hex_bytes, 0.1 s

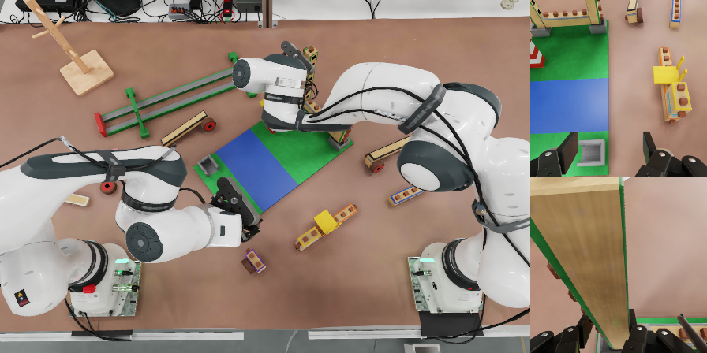R 121 885 675, 55 70 45, 63 0 -78, 43. L -46 813 209, 47 82 34, 59 0 -81, 70. Camera 1036, -1 94 35, 100 1 0

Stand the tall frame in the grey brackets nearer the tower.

800800800800800800F46800800800800800800329
